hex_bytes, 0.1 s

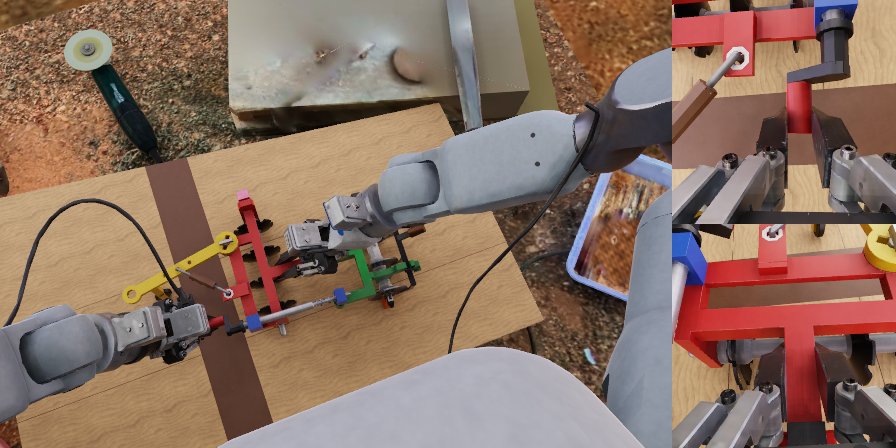R -94 1010 256, -68 70 -22, -30 0 95, 18. L -198 996 167, 43 87 25, 30 12 -95, 15. Camera 1213, 0 95 32, 100 0 0

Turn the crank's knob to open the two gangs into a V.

800800800800800800FFF8097FD7FB800800800FFF
